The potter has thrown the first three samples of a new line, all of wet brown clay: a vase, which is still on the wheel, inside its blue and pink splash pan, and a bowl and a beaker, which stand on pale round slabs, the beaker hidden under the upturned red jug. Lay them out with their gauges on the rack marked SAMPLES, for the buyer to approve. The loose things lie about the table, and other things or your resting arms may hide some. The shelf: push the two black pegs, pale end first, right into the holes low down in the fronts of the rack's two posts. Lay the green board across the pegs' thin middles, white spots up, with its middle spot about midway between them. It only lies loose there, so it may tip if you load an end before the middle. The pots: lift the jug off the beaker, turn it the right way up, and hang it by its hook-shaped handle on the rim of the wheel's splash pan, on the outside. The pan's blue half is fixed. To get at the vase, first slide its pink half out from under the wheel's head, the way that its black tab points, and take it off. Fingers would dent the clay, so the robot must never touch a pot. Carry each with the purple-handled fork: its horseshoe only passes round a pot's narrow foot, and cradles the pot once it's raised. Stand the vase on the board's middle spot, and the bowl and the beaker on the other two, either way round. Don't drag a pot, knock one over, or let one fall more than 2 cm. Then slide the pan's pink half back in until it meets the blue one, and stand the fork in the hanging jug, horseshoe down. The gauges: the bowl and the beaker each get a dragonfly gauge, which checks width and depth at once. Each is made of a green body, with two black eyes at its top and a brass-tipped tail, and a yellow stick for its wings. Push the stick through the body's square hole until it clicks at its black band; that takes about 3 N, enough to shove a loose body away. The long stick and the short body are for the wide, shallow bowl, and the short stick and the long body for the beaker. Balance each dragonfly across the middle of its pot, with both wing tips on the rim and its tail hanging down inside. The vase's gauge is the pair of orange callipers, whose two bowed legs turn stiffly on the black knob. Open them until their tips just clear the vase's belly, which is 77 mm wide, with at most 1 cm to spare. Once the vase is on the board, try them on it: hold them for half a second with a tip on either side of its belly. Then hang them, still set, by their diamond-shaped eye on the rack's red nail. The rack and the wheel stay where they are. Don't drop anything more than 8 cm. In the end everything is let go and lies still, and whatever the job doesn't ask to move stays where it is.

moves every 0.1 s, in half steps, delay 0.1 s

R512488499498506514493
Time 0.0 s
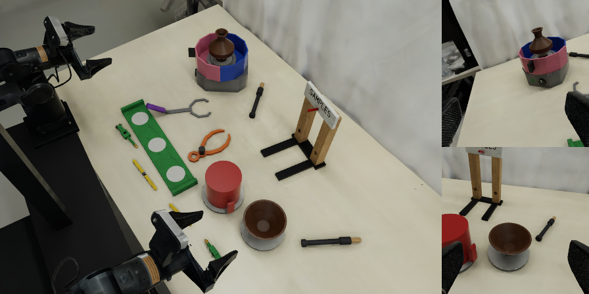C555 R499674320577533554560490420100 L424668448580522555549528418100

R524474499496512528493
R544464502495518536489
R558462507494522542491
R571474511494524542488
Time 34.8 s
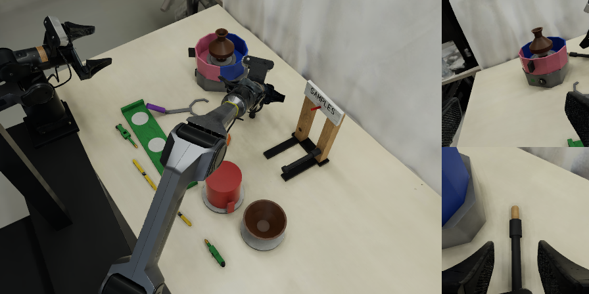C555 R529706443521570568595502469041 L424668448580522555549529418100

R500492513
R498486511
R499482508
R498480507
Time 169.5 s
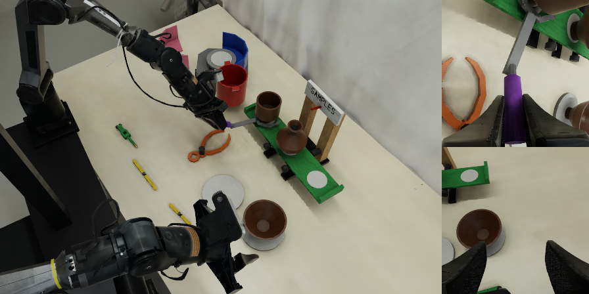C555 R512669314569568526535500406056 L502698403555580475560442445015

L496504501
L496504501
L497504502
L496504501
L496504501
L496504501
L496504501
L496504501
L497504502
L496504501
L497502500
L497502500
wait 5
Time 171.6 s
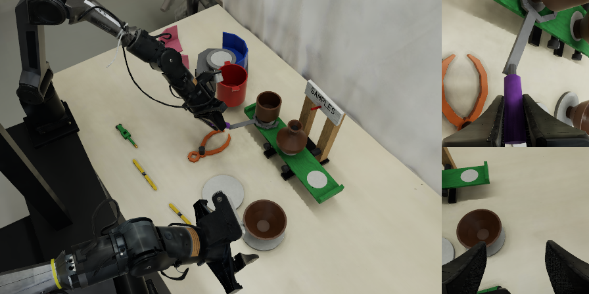C555 R512669314569568526535500406056 L502698402554580474561442446015

L497496500502502499490
L493490498502502496490
L488492497
L488490497
L489486498
L488484497
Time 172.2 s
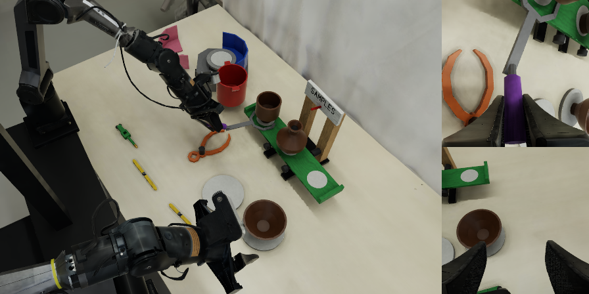C555 R512669314569568526535500406056 L499700402552581474561443445015

L482486493
L479486489
L476486485
L476486485
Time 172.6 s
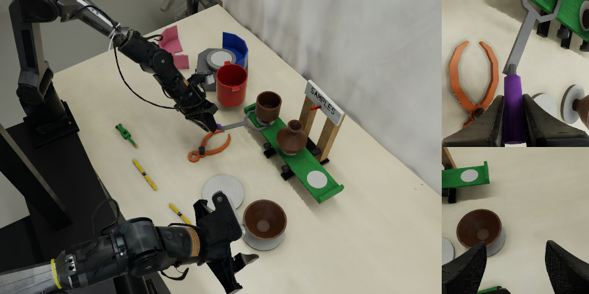C555 R512669314569568526535500406056 L495700402553581474561443445015

L465480484
L456476481499498496490
L443466478
L436462476502500496490
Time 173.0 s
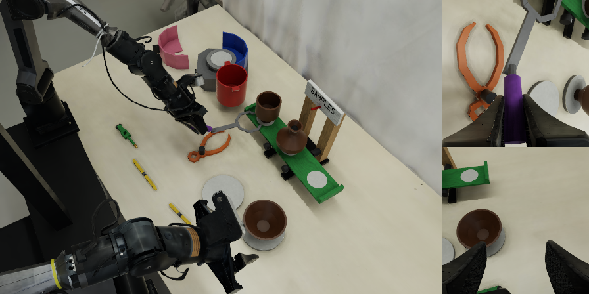C555 R512669314569568526535500406056 L488698399553581474561443445015

L442472456502512499490
L450486440504524499490
L464494442503526500490
L474506432501530502490
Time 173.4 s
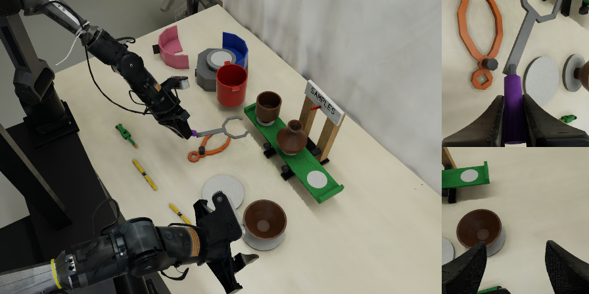C555 R512669314569568526535500406056 L479696393550582472558444441015

L485512424501536502490
L494514432500532500490
L494514426497532500490
L492514420496536498490
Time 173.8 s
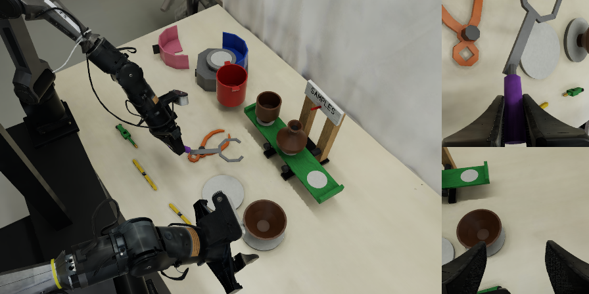C555 R512669314569568526535500406056 L476698382543583464548446431015

L494510429498532497490
L490510424496534495490
L486510418496536495490
L488508428496532495490
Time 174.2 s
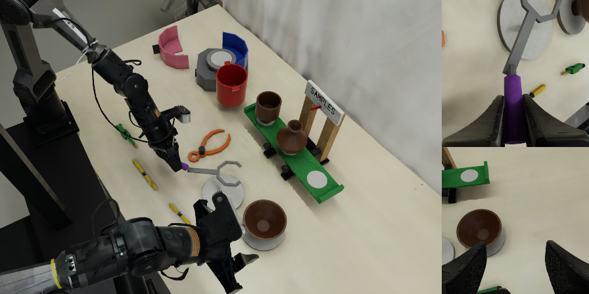C555 R512669314569568526535500406056 L474702372536583456535445424015

L494510426494532495490
L503514428494530495490
L505512434495526494490
L515510451496516495490
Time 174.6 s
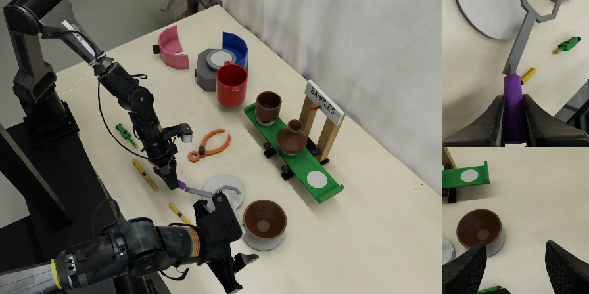C555 R512669314569568526535500406056 L473705361529581450521443420015

L526510468496508495490
L531508479
L526504485
L523502487
